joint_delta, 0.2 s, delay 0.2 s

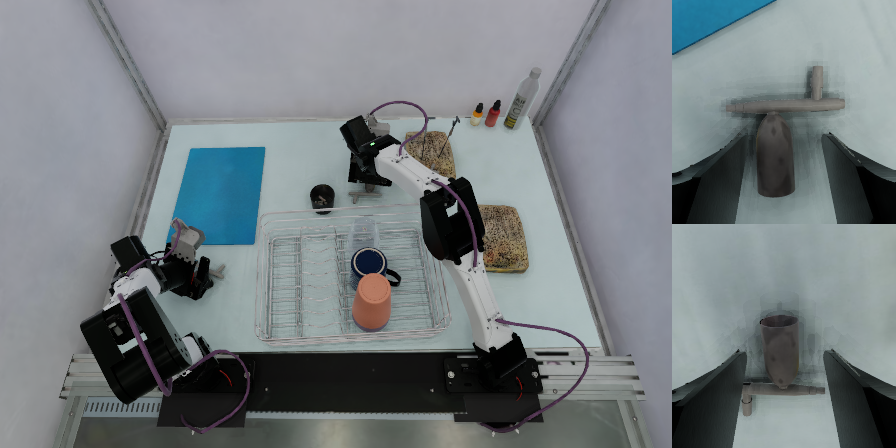R joints 30 142 122 -43 22 34, 509 -67 30, 56 -12 -82, -18 -98 2, 61. L joints 34 71 25 -20 37 52, 228 362 23, 61 -33 -73, -45 -89 3, 60. Camera -177 1 952, 51 3 -86, 1 -100 -3

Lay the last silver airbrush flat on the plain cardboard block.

R499511500516496500501 L497503501519485484501
